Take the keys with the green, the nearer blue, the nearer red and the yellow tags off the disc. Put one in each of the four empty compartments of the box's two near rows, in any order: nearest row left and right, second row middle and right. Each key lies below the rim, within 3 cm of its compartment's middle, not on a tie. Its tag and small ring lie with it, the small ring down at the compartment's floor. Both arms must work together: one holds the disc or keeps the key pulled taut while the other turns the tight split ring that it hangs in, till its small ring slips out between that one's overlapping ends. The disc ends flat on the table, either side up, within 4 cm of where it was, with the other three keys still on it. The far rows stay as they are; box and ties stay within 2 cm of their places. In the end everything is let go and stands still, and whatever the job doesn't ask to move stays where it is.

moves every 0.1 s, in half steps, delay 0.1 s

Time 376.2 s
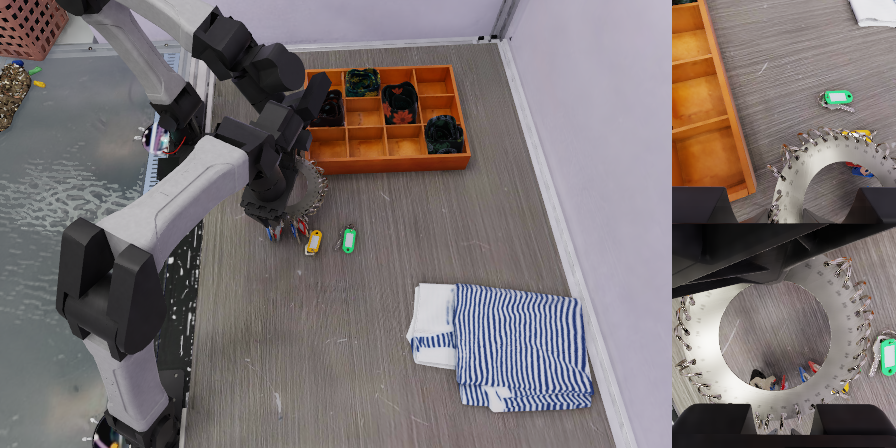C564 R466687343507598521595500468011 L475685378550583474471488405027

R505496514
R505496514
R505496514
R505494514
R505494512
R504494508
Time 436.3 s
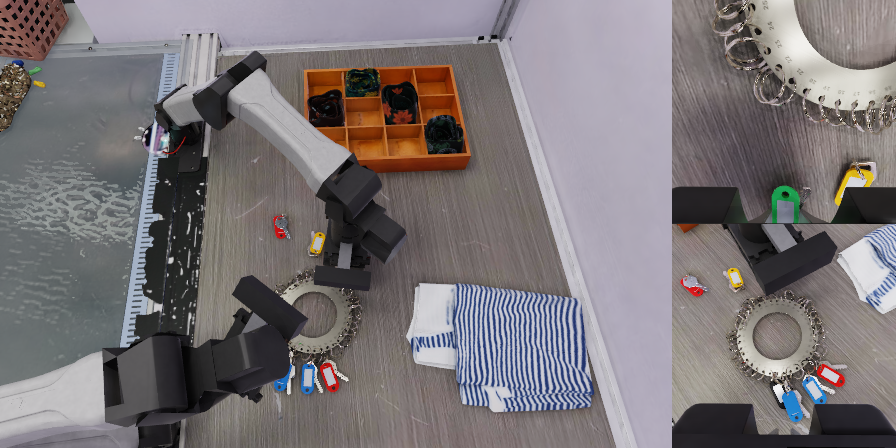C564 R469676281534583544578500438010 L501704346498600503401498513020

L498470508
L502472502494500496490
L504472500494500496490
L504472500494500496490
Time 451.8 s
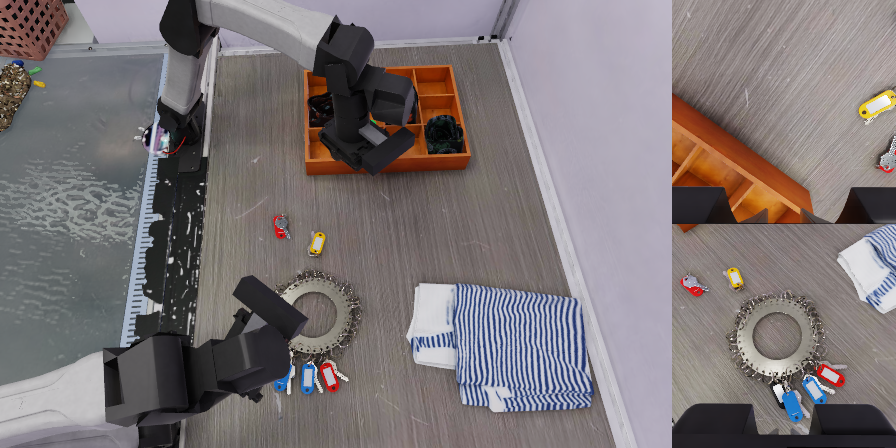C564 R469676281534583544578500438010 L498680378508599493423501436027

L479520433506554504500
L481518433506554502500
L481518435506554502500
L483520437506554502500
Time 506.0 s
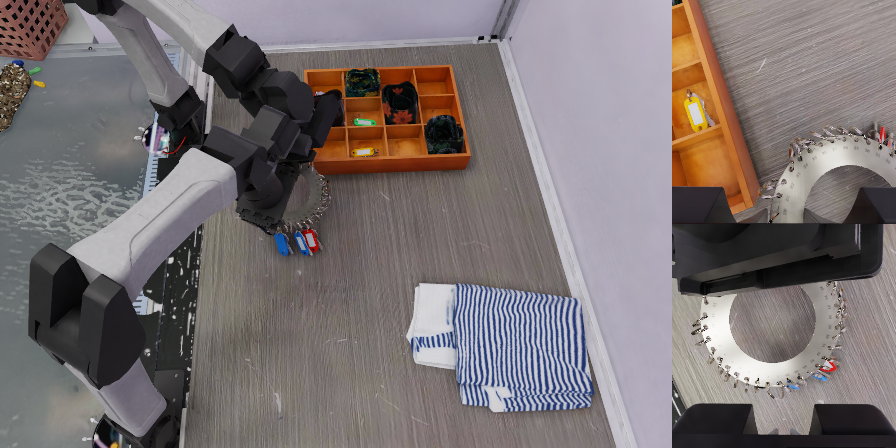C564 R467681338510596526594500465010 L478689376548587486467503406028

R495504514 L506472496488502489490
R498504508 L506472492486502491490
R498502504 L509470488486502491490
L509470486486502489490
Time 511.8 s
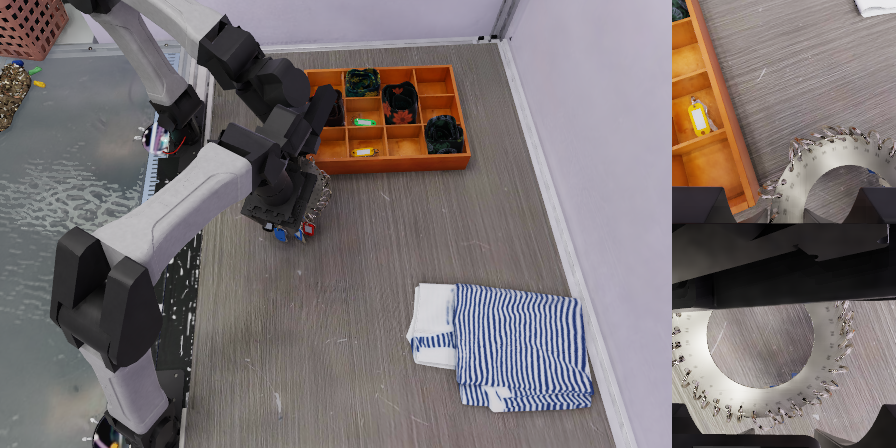C564 R470685341510597524594499466052 L478686376550584482466500406028

R468498491498480502500
R470494493500482500500
R470492495502484500500
R472492495502486500500
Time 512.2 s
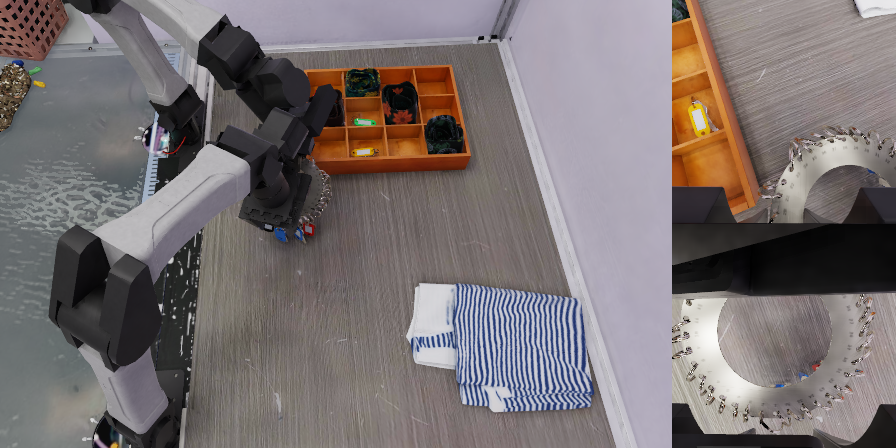C564 R468688340507597523596499473050 L478686376551584482466500406028

R480488499502490500500
R486486505502492498500
R488486503502494498500
R490486502
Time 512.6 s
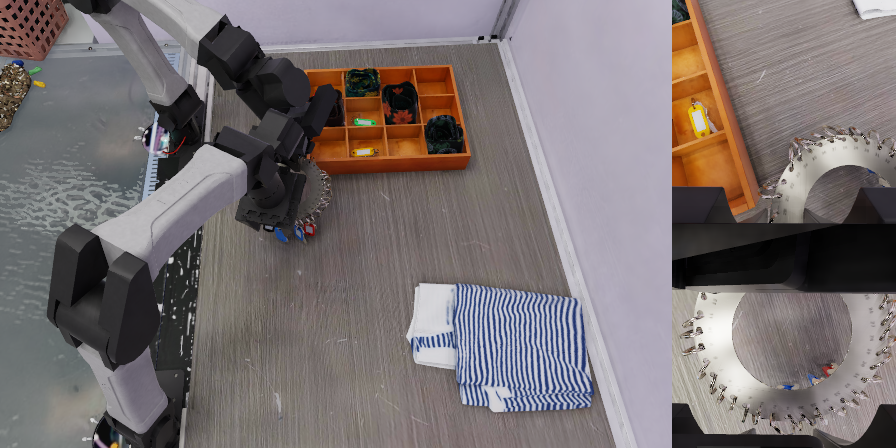C564 R467688341506597523597500477050 L478686376551584481466500406028

R492486500
R492486500
R492486500
R492486500
R492486500
R492486500
R492486500
R494486498
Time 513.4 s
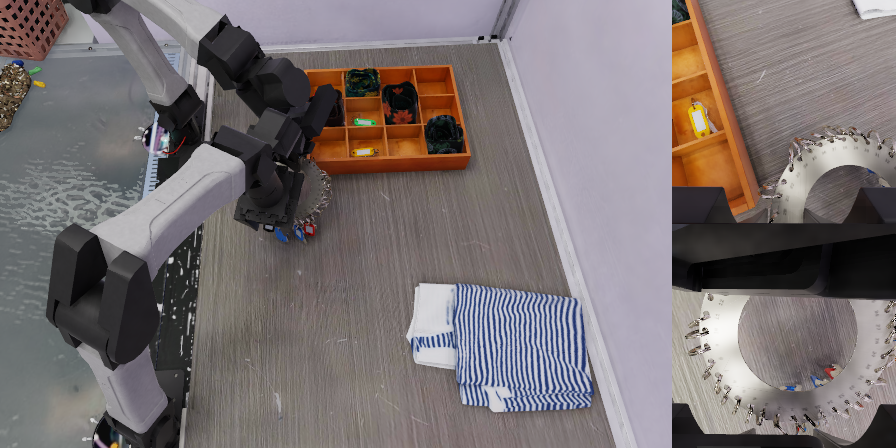C564 R466688341506597523598500478050 L478686376551584481466500406028

R496486496
R498488496
R498492496
R500496496
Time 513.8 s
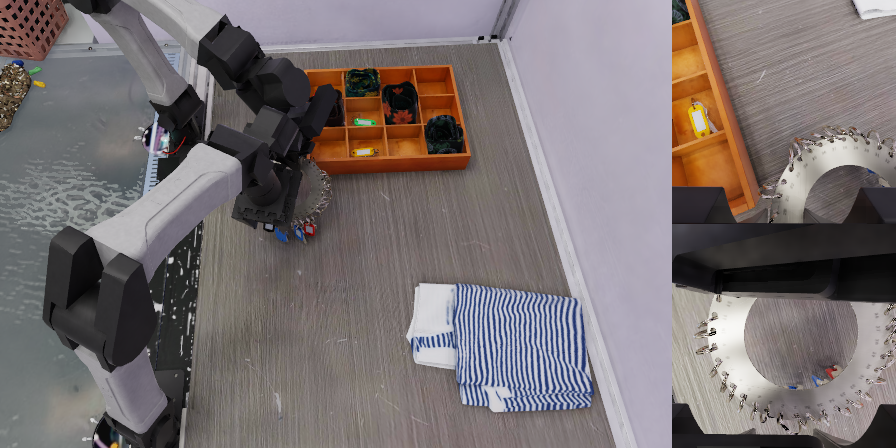C564 R465687341506597524598499479050 L478686376551584481466500406028

R498496496
R498496496
R498496496
R498496496
R498496496
R498496496
R500496496
R500496496
R500498498
hold
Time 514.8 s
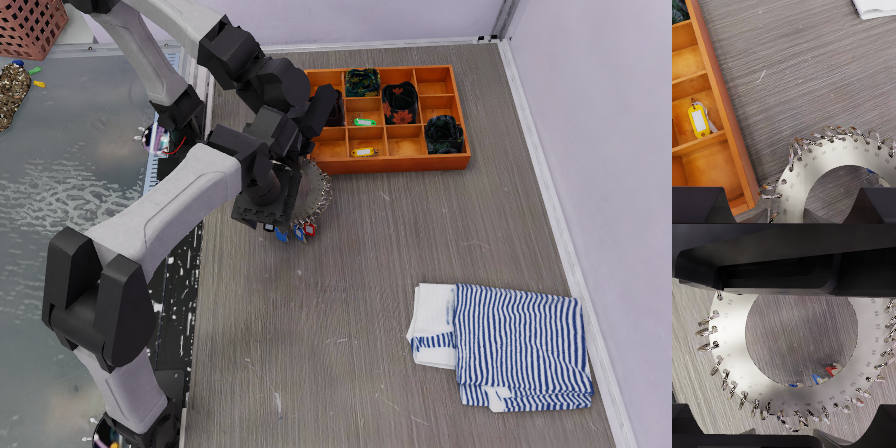C564 R465687341506597524598499479050 L478686376551584481466500406028

hold
R502498502
hold
hold
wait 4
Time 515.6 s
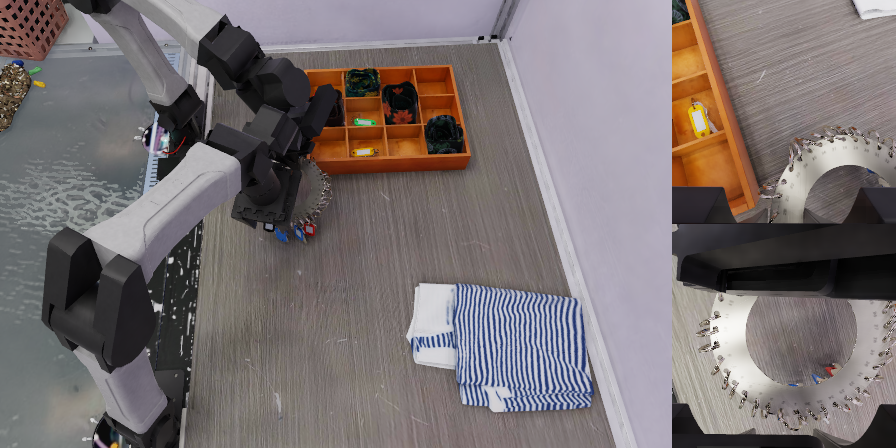C564 R465686341506597524598499479050 L478686376551584481466500406028

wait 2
R502504504508504500500
R502504506516506499500
R502504510516506499500
R499504512512504499500
R499504518510504500500
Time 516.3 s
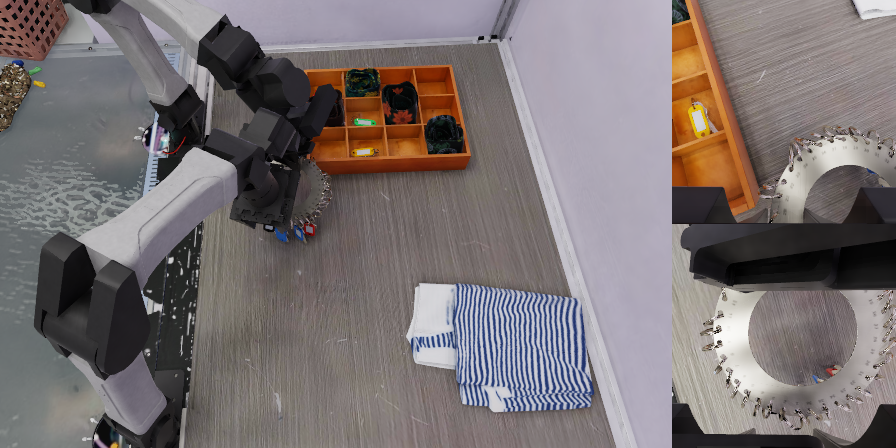C564 R465686342507596528598499479050 L478686376551584481466500406028

R495508514506504500500
R490508510
R488508505
R484508503
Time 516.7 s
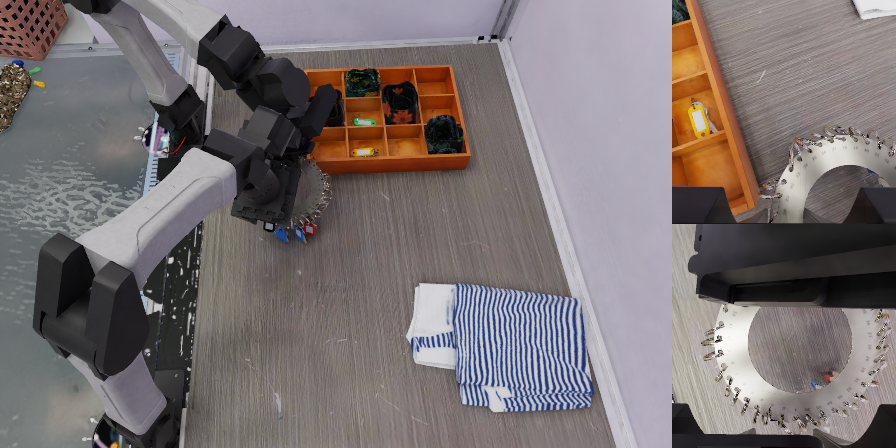C564 R465686343508595531598499478050 L478686376551584481466500406028

R484510501
R484510499
R484508497
R488508497
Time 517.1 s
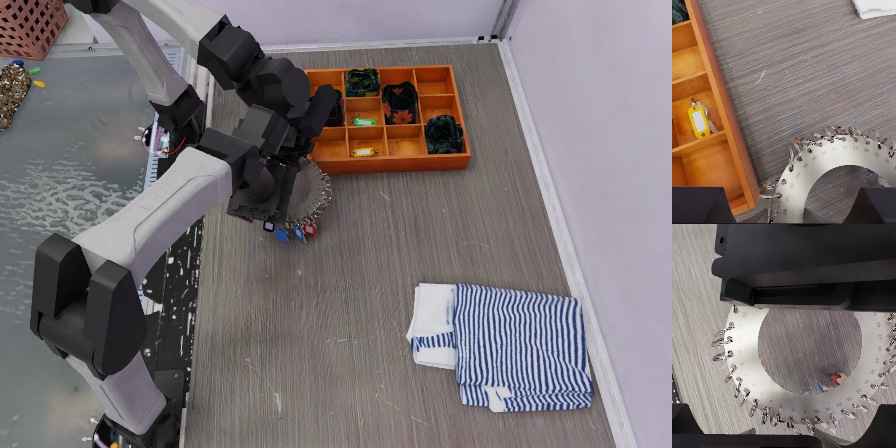C564 R463686344508595531598499478050 L479686376551584481466500406028

R492508498
R492508498
R494508498
R494508498
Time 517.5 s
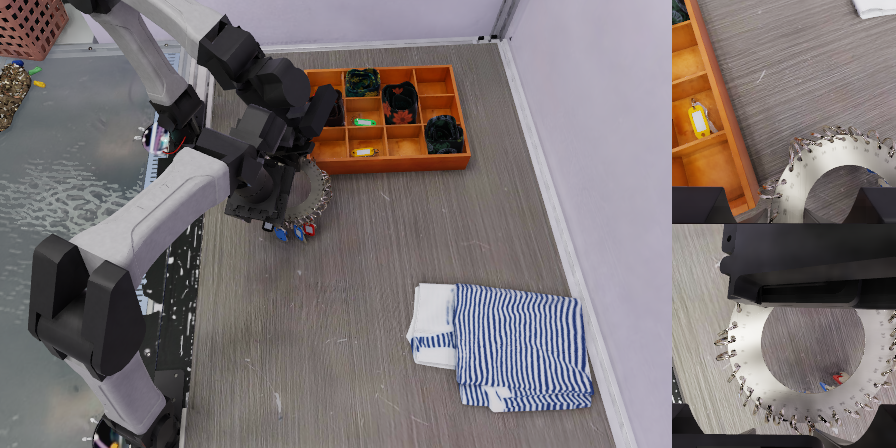C564 R463686344508595531597499478050 L478686376551584481466500406028

R494508498
R494508498
R494508498
R494508498
R494506498
R494506498
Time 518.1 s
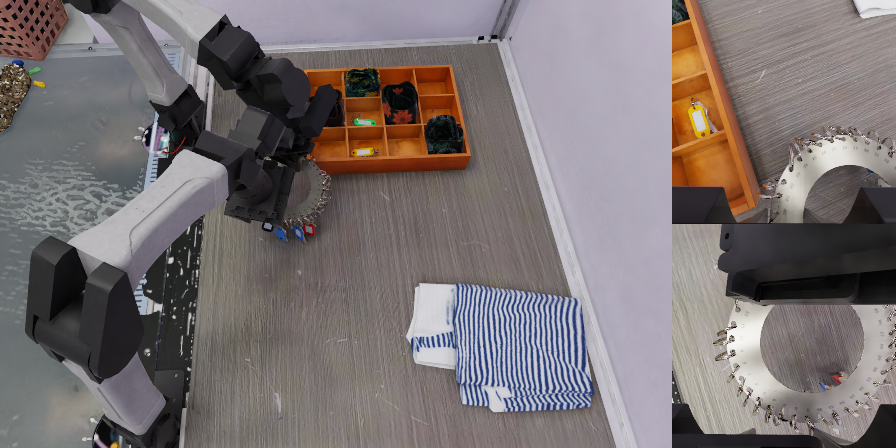C564 R463686344509594532597499477050 L478686376551584482466500406028

R496504498
R496504498
R496504498
R496504498
R496504498
R496504498
R496504498
R496504498
R496504498
R496502498
R496502498
hold
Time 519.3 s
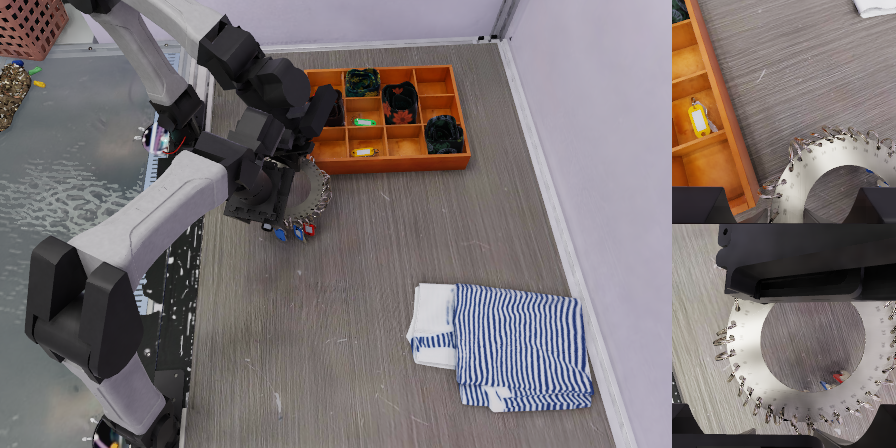C564 R462687344509595531597499476050 L478686376551584482466500406028

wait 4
R496500498
R492498494
R488498495
R486498499
R488494503
R490492506
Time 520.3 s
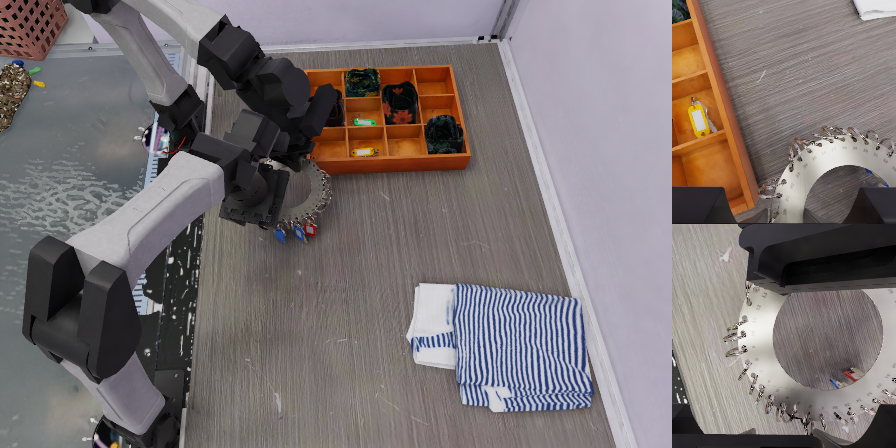C564 R460688343507595530597500477050 L479685376551584481467499406028

R492492504
R494492504
R496492506
R498492506
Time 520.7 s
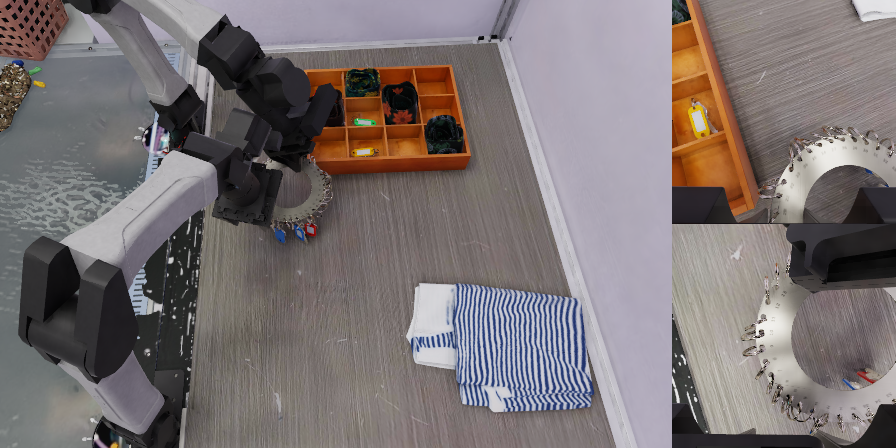C564 R456688344506595530597501477050 L479685376551584481467499406028

R502492506
R508490504504502496500
R512490505504502494500
R514490505504502494500
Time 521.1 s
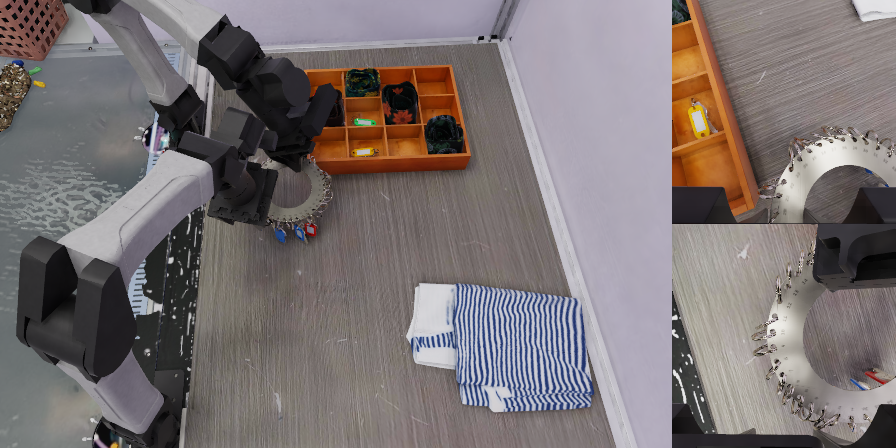C564 R455688344505595530597501478050 L479685376551584481467499406028

R514490503504502494500
R514490505504502494500
R514490505504502494500
R514490505504502494500
R514490505504502494500
R514490505504502494500
R514490505504502494500
R514490505504502494500
R514490505504502494500
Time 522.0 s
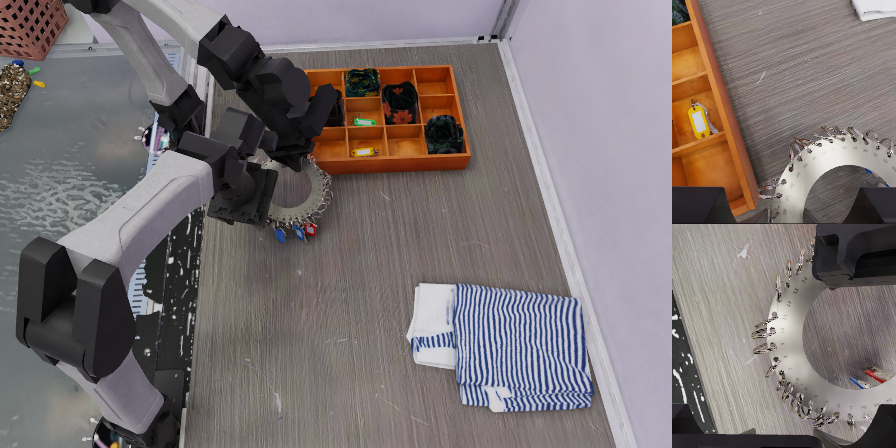C564 R455688344505595530597502477050 L479685376551584481466500406028

R512492505
R510496504
R508498504
R506498502
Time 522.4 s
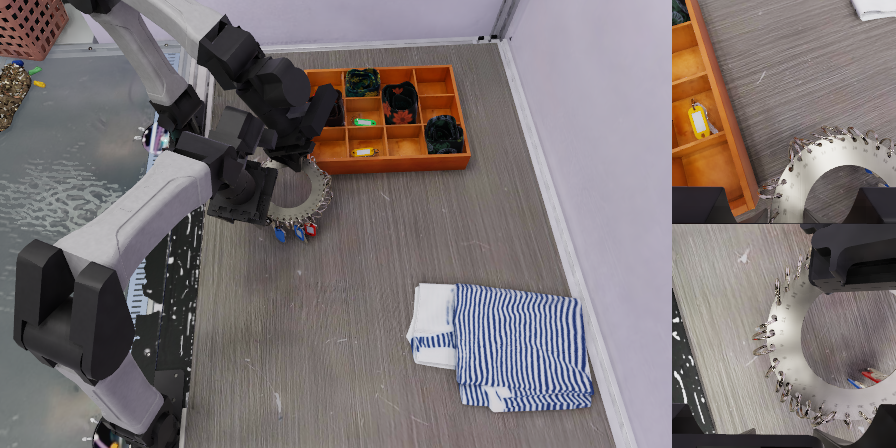C564 R455687344506595531597501477050 L479685376551584481466500406028

R506498502
R506498502
R506498502
R506498502
R506498502
R506498502
R504498502
R504498502
hold
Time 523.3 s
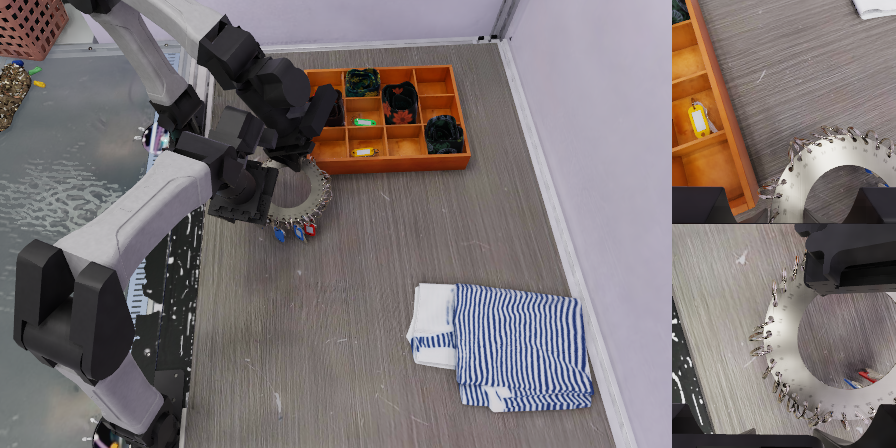C564 R455687344507595531597500477050 L478686376551584481466500406028

R502496496500500500465 L502502500496500500490
R505492488500500500465 L502504500494500500490
R511490484500500500478 L500506498492502500490
R517490479 L502504496490502498490
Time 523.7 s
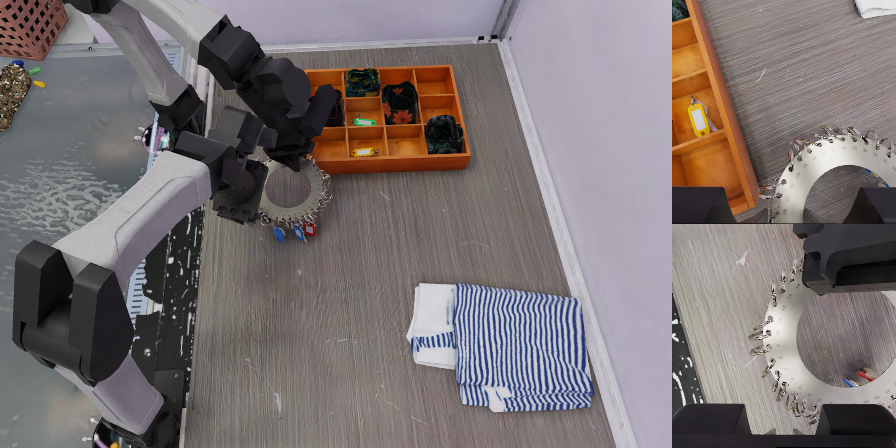C564 R455686344508594532597500477012 L478686376550584481466499406028

R525494479496500502506 L504502492486502495490
R531500477492500504500 L508498490484502495490
R533500480492498504500 L510498490484502495490
R535498486492498504500 L510498490484502493490
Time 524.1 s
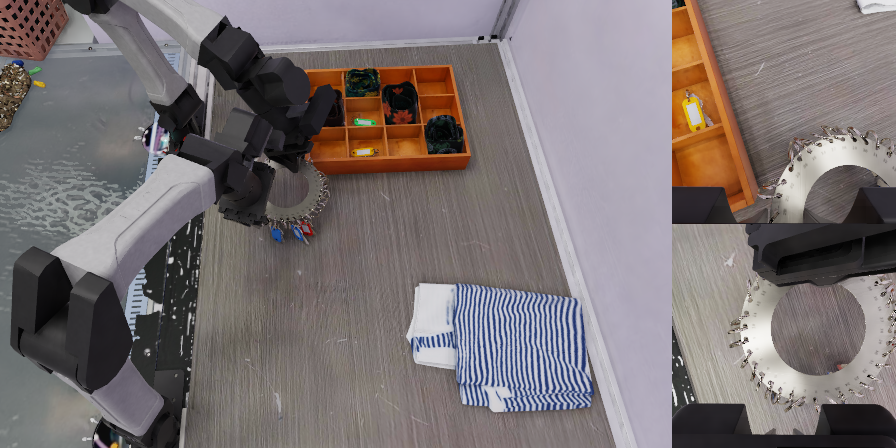C564 R459685342509594532597499475015 L477688377549584478467495406028

R524500493494496504500 L509498488488502493490
R518504495492496506500 L508494490490502494490
R514512493492496506500 L511492488492502496490
R516512493492496508500 L510492490494502496490
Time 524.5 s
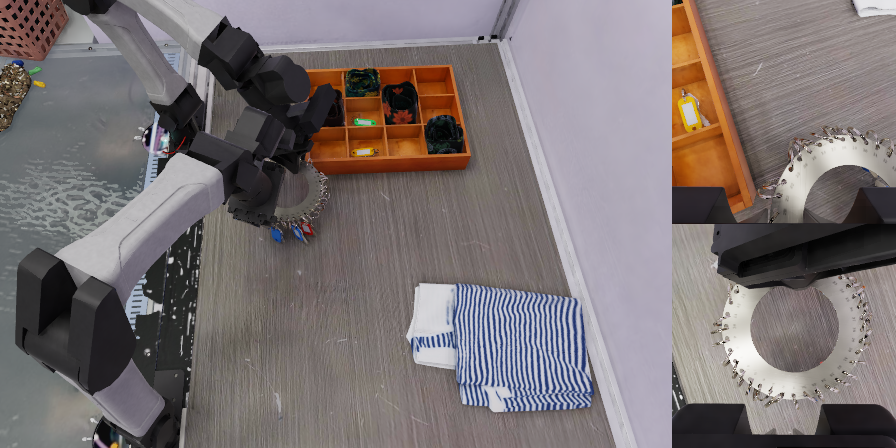C564 R464683341510594532597498474015 L477688376550583476466493406028

R514512493492496506500 L510492492494502496490
R514512499492496508500 L510492492494502496490
R514514501490496508500 L510492492494500496490
R512516505490498508500 L510492492494500496490
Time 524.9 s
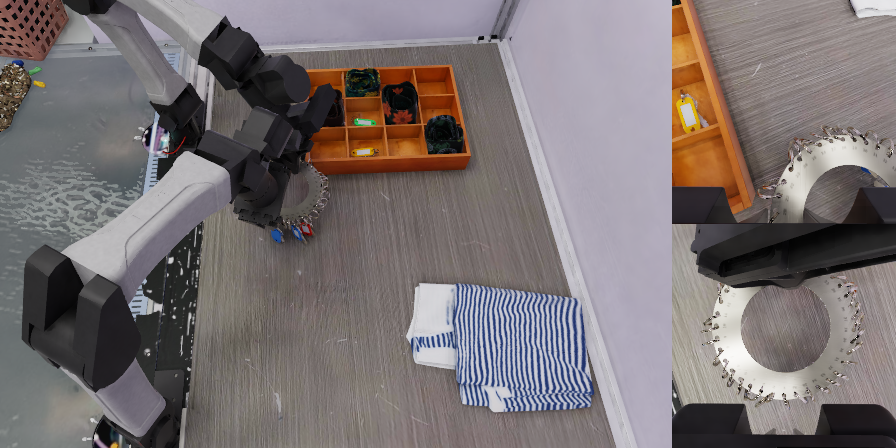C564 R466683340510595531597498474015 L477688376549583475466492406028

R510518504488498507500 L510492492494500496490
R504518502490498508500 L510492492494500496490
R502516500492498506500 L510492492494500496490
R500514496492498506500 L510492492494500496490
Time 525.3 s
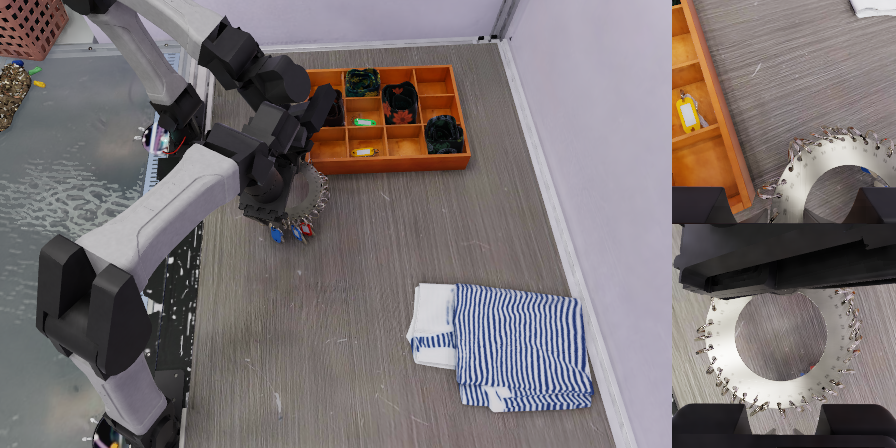C564 R467683342509595528597499474015 L477688376549583475466492406028

R502512496494498506500 L510492492494500496490
R502512498494498506500 L510492492494500496490
R502512498494498504500 L508494492494500496490
R502512498494498504500 L508494494
